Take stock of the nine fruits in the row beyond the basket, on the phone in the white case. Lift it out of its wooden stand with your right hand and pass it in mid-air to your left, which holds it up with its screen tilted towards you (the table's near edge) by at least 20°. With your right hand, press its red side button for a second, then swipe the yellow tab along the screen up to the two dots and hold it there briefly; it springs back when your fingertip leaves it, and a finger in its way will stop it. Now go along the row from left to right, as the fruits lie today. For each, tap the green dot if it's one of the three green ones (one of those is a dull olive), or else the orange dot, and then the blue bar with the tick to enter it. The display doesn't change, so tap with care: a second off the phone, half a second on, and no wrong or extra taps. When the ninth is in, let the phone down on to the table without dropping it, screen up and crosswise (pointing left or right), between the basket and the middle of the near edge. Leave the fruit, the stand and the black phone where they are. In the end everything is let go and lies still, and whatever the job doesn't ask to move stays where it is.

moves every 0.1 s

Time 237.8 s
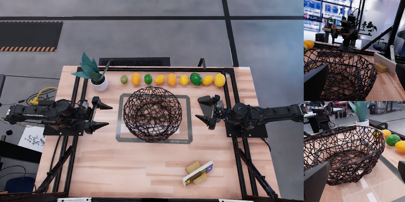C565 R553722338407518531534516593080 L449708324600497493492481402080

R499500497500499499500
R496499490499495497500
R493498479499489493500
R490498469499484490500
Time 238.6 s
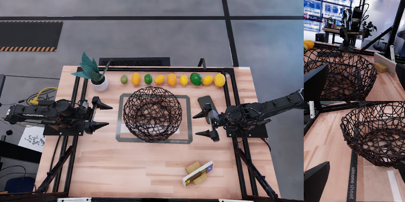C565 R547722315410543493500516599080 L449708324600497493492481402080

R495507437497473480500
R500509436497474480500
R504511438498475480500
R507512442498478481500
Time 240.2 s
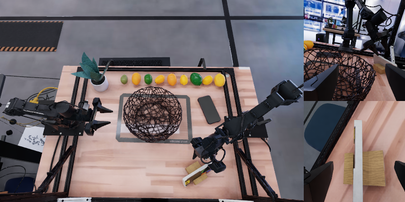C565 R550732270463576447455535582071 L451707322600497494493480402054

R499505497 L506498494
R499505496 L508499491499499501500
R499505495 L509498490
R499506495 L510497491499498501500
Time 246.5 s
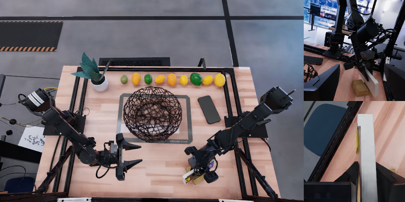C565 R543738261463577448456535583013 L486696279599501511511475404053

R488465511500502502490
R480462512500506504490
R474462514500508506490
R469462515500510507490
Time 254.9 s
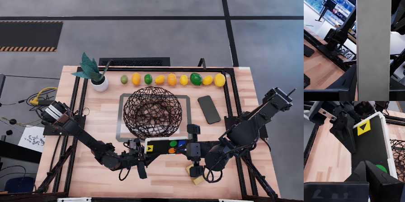C565 R517685281420559512501481598000 L505700281597498524518438424013

R501512498508502501500 L499500502491498498490
R502510497508502501500 L499500502492498498490
R503512496509503501500 L499499502492497498490
R503513495510503502500 L499500502491497498490
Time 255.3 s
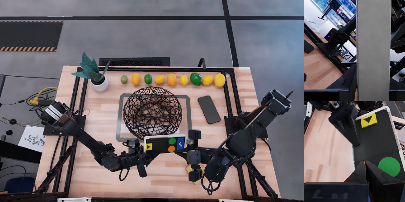C565 R518690279420556522504469595000 L504699282596498528518429432013

R503512495509503502500 L499499503491498497490
R502508497505502501500 L499501502495499499490
R502506496506502501500 L499500501495499499490
R504509494508503501500 L499500502494498499490
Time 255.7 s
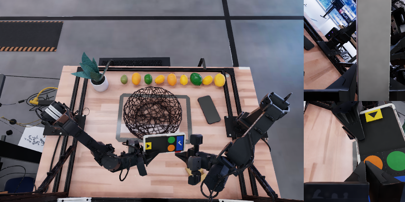C565 R519694278420552529507460591000 L504699283595499530518423439013

R505510492510503502500 L499499502493498498490
R504508493509502502500 L499500502494498498490
R502509497508502502500 L500500502496499499490
R501509500507502501500 L500500501497499499490
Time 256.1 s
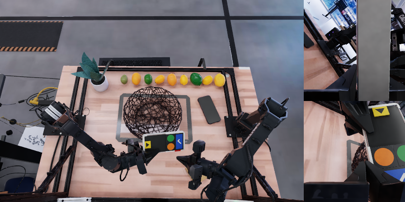C565 R521698275420546538511449585000 L504699283595499532518418445013

R501509501506502501500
R501508500505502501500 L500500501498499500490
R502508501505502501500
R501507501505501501500 L499501500498500500490
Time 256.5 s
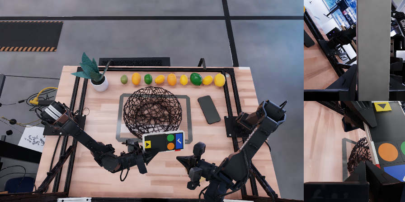C565 R521701276420542543514443581000 L504699284594499533518417447013

R501506501504501501500
R501504500
R500503501502501501500
R499504502
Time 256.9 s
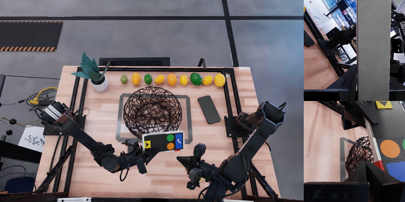C565 R521703276420539545515440579000 L504699284594499533518417447013

R499504503502501501500
R500504503502501500500
R500504503502501500500
R500504502502500501500
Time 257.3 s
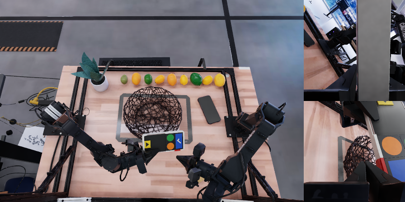C565 R521704277420538547516438577000 L504699284594499533518417448013

R500504502502500501500
R500504502
R500503503502501500500
R500504503
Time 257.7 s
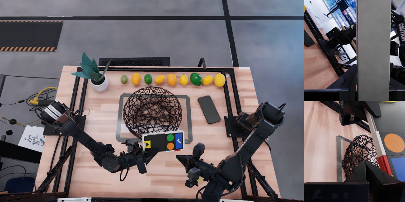C565 R521706278420536548516436575000 L504699284594499533518417448013

R499503502502501501500
R499503501
hold
hold
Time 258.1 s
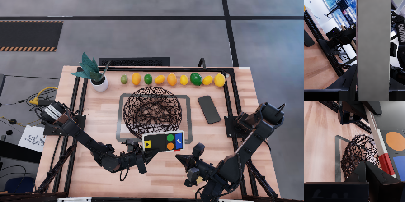C565 R521707279420535549517435574000 L504699284594499533518417448013

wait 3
R500498502
R499497504
R499498505
R499498505
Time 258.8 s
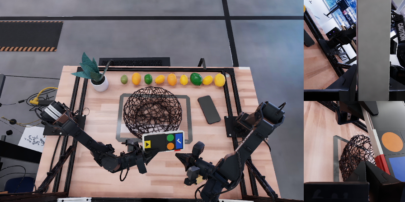C565 R521706280420535549518435574000 L504699284594499533518417448013

R499497504
R498497504
R499498504
R499499504500501501500
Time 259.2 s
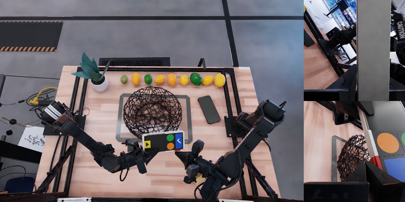C565 R520705282420535549518435574000 L504699284594499533518417448013

R499496507
R500494509
R500495507
R500498502
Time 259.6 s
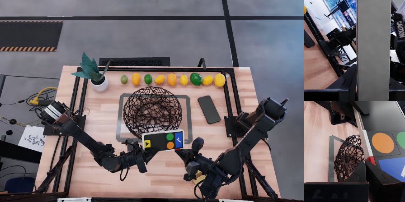C565 R520704284420535550518435574000 L504698284594499534518417448013

hold
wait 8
R499502495
R499504489
R499496486499498499500
